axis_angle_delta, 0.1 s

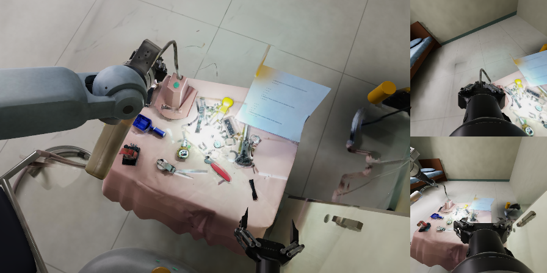R 427 -200 234, 82 14 -55, 15 -99 -2, 104. L 701 211 236, 67 17 -73, -13 -93 -33, 10. Camera 357 -67 949, 25 10 -96, 38 -93 0

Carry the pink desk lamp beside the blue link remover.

left position: -0.2 0.0 -0.3; rotation: -0.14 -0.99 -0.01 0.2; gripper: 0.0
